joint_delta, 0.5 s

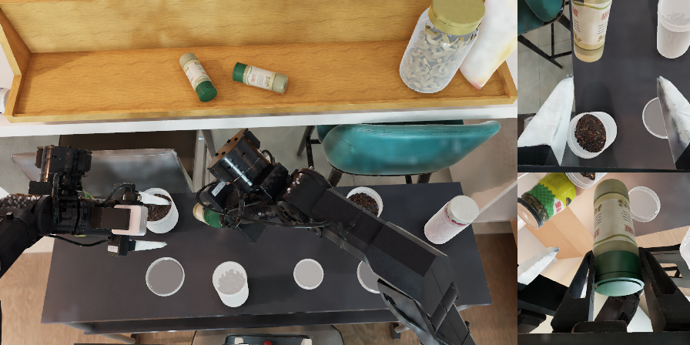R joints 53 130 -123 49 16 93, 270 99 84, 14 59 -80, -52 -64 -56, 36. L joints -3 97 -58 35 -50 88, 257 191 79, 17 -77 -62, -95 4 -32, 64. Camera 6 15 776, 45 1 -89, 2 -100 -1

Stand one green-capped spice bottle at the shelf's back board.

R502500552436572541464 L499500499500500499499
